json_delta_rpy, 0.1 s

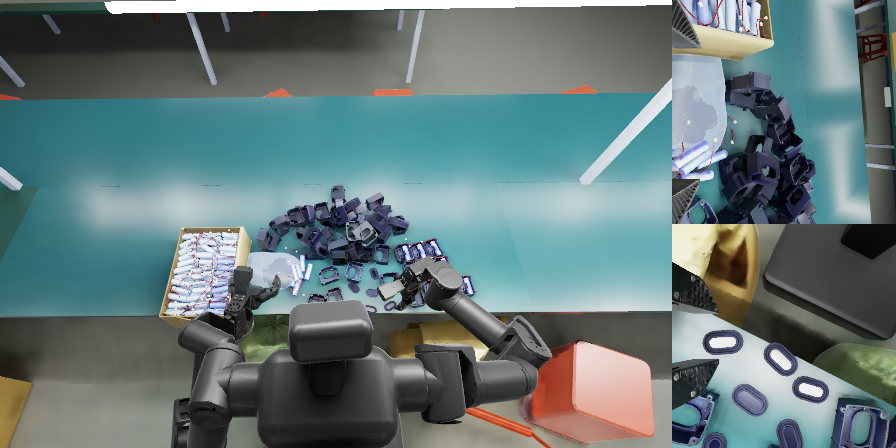R 336 -222 78, -6 18 -98, 89 45 2, 44. L 381 229 230, 82 -10 -56, -15 -99 -3, 108. Camera -93 -23 1317, 52 0 -86, -1 -100 -1

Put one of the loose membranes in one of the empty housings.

{"right": {"position": {"x": -0.6, "y": 1.8, "z": -2.0}, "rotation": {"roll": -0.5, "pitch": 0.3, "yaw": 1.3}, "grip": 0.39}}
